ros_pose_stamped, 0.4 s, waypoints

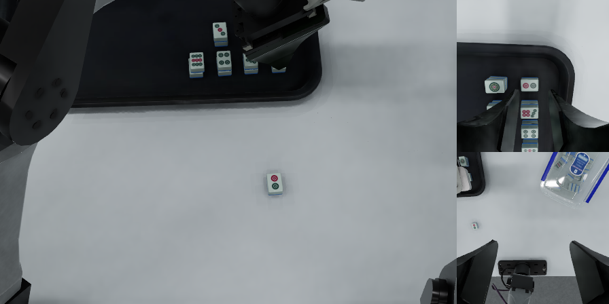R 271 -275 314, 49 0 -87, -1 -100 0, 87. L 346 -72 51, 3 -56 -83, -100 -8 2, 34. Camera -114 -1 717, 43 -1 -90, 0 -100 1
right_pose: {position: {x: 0.2711, y: -0.2753, z: 0.3137}, orientation: {x: 0.968, y: -0.004, z: 0.251, w: 0.001}}
right_gripper: {position: 0.0870}
left_pose: {position: {x: 0.3460, y: -0.0717, z: 0.0510}, orientation: {x: 0.705, y: -0.646, z: 0.209, w: 0.204}}
left_gripper: {position: 0.0344}

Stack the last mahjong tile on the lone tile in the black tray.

right_pose: {position: {x: 0.2709, y: -0.2750, z: 0.3138}, orientation: {x: 0.968, y: -0.005, z: 0.251, w: 0.000}}
left_pose: {position: {x: 0.2786, y: -0.0695, z: 0.0973}, orientation: {x: 0.704, y: -0.647, z: 0.212, w: 0.202}}
left_gripper: {position: 0.0356}
